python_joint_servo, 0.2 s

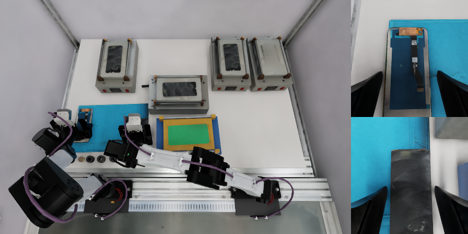R joints 76 144 118 -43 53 62, 242 187 26, 82 1 -57, 4 -100 3, 73. L joints 46 81 19 23 38 25, 272 458 31, 87 2 -49, 3 -100 1, 82. Camera 20 24 844, 34 0 -94, 0 -100 0
right.servo_j([1.319, 2.511, 2.056, -0.759, 0.931, 1.091])
right.gripper.move(0.073)
left.servo_j([0.807, 1.419, 0.334, 0.408, 0.655, 0.443])
left.gripper.move(0.082)

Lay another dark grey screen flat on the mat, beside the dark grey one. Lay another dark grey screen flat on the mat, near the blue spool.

right.servo_j([1.339, 2.434, 2.116, -0.847, 1.025, 1.060])
right.gripper.move(0.074)
left.servo_j([0.763, 1.260, 0.390, 0.231, 0.630, 0.405])
